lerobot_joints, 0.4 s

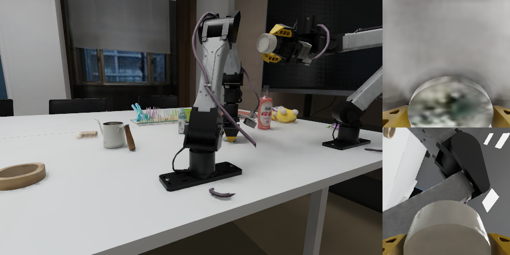R joints 51 52 45 6 -39 -118, 115 -1 347, 0 100 -2, -45 1 89, 59. L joints -48 114 76 -53 0 72, 241 49 12, 0 1 -100, -87 50 0, 59. Camera -404 538 219, 88 -43 -21, -44 -90 0
{"right_j1.pos": 50.7, "right_j2.pos": 51.9, "right_j3.pos": 44.7, "right_j4.pos": 5.7, "right_j5.pos": -38.9, "right_j6.pos": -117.9, "right_grip.pos": 62, "left_j1.pos": -47.7, "left_j2.pos": 113.5, "left_j3.pos": 75.8, "left_j4.pos": -52.6, "left_j5.pos": 0.1, "left_j6.pos": 72.4, "left_grip.pos": 63}

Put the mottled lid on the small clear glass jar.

{"right_j1.pos": 50.7, "right_j2.pos": 51.9, "right_j3.pos": 44.7, "right_j4.pos": 5.7, "right_j5.pos": -38.9, "right_j6.pos": -117.9, "right_grip.pos": 51, "left_j1.pos": -46.3, "left_j2.pos": 95.4, "left_j3.pos": 67.7, "left_j4.pos": -55.5, "left_j5.pos": 5.0, "left_j6.pos": 69.3, "left_grip.pos": 51}
